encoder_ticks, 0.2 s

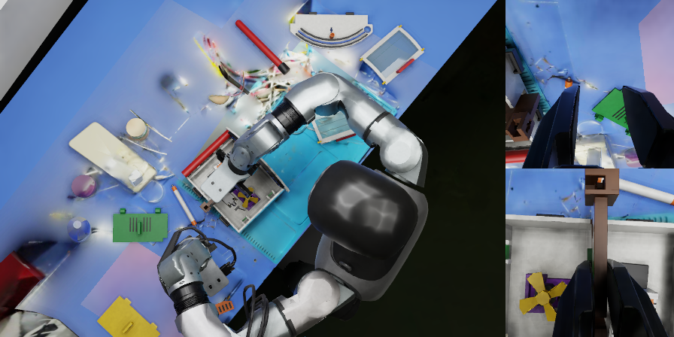R joints -87 -28 71 4 61 54 16, 270 55 66, 9 49 -87, 98 -18 0, 8. L joints -100 80 -95 -5 50 -61 -33, 252 200 88, 14 -1 -99, 33 94 4, 31. Camera 130 154 1206, 10 -15 -98, -84 -55 0
1054,1727,2861,2092,2746,2665,2230,8,912,2964,966,1988,2621,1349,1673,31

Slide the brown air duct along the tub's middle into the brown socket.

1060,1727,2867,2097,2739,2655,2234,0,912,2964,966,1988,2621,1349,1673,32
